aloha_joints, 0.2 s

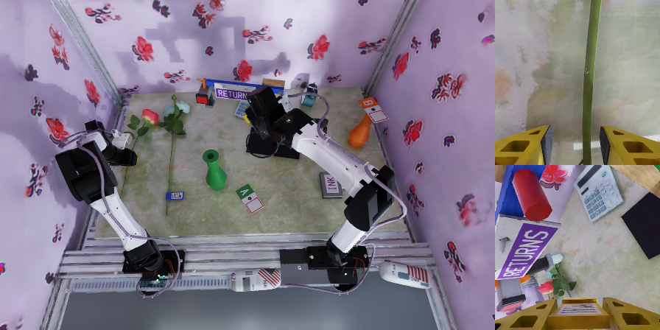R joints 41 93 93 -41 19 85, 383 -48 283, 75 22 -63, -46 -51 -73, 29. L joints 26 116 79 -40 12 30, 391 466 18, 28 -8 -96, -8 -99 6, 33. Camera -188 -22 942, 51 1 -86, -2 -100 -2
[0.449, 2.025, 1.376, -0.695, 0.214, 0.517, 0.36, 0.720, 1.626, 1.618, -0.708, 0.326, 1.482, 0.32]

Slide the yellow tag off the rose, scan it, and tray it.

[0.448, 2.018, 1.374, -0.698, 0.215, 0.519, 0.37, 0.669, 1.562, 1.585, -0.808, 0.333, 1.561, 0.19]
